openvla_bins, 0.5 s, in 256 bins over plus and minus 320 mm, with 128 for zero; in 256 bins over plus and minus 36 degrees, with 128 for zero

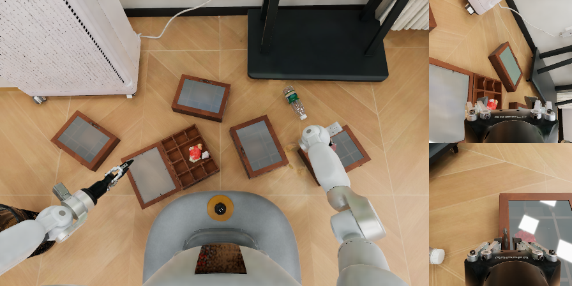R 529 -26 1181, 54 -2 84, 45 85 -27, 19. L -322 84 954, 49 -51 71, 50 -50 -71, 71. Camera 1215, -2 -28 -96

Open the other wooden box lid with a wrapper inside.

128 129 131 128 129 127 0 128 128 128 128 128 128 179
